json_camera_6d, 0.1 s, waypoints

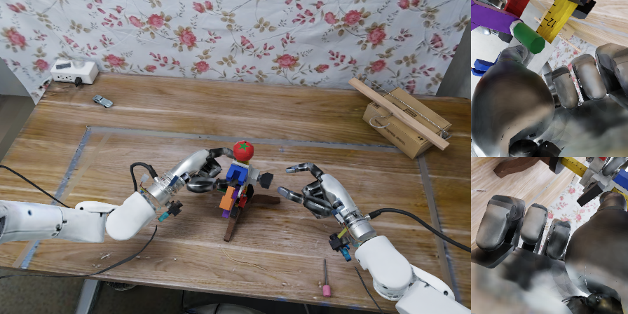R 118 60 850, -92 -34 19, -36 56 -75, 59, tips 25 -125 249, 25 -196 249, 29 -143 144, 51 -138 138, 63 -148 117. L 8 37 874, 96 24 15, 12 -81 58, 26, tips -42 152 229, -42 189 229, -14 157 133, 6 159 130, 23 168 117. Camera 891, 0 -60 -80
{"right": {"position": [0.118, 0.060, 0.850], "rotation": [-0.144, 0.759, 0.635, -0.360, 0.557, -0.748], "gripper": 0.059, "thumb": [0.025, -0.125, 0.249], "index": [0.025, -0.196, 0.249], "middle": [0.029, -0.143, 0.144], "ring": [0.051, -0.138, 0.138], "little": [0.063, -0.148, 0.117]}, "left": {"position": [0.008, 0.037, 0.874], "rotation": [-0.260, 0.534, 0.805, 0.118, -0.809, 0.575], "gripper": 0.026, "thumb": [-0.042, 0.152, 0.229], "index": [-0.042, 0.189, 0.229], "middle": [-0.014, 0.157, 0.133], "ring": [0.006, 0.159, 0.130], "little": [0.023, 0.168, 0.117]}}

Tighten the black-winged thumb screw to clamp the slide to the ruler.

{"right": {"position": [0.118, 0.059, 0.850], "rotation": [-0.148, 0.755, 0.639, -0.369, 0.557, -0.744], "gripper": 0.061, "thumb": [0.025, -0.125, 0.249], "index": [0.025, -0.195, 0.249], "middle": [0.029, -0.143, 0.144], "ring": [0.051, -0.138, 0.138], "little": [0.063, -0.148, 0.117]}, "left": {"position": [0.007, 0.037, 0.874], "rotation": [-0.257, 0.532, 0.807, 0.117, -0.812, 0.572], "gripper": 0.000, "thumb": [-0.043, 0.151, 0.229], "index": [-0.042, 0.189, 0.229], "middle": [-0.014, 0.157, 0.133], "ring": [0.006, 0.159, 0.130], "little": [0.023, 0.168, 0.117]}}
